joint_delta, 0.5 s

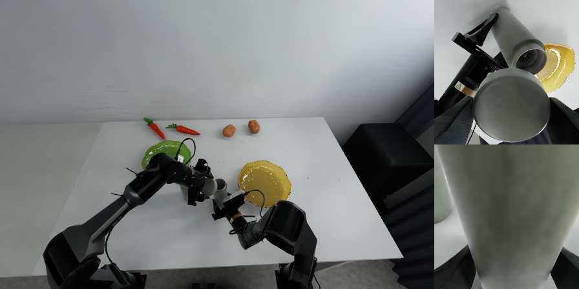R joints 56 109 -23 33 -62 -10, 294 -55 44, 84 37 -39, 44 -90 8, 61. L joints -43 89 -89 -12 67 -113, 246 -2 251, 20 -44 -87, 91 -24 33, 60. Camera -69 -17 854, 64 -3 -77, -5 -100 0

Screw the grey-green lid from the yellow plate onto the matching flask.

R578464449704498179460 L500500500500500500459
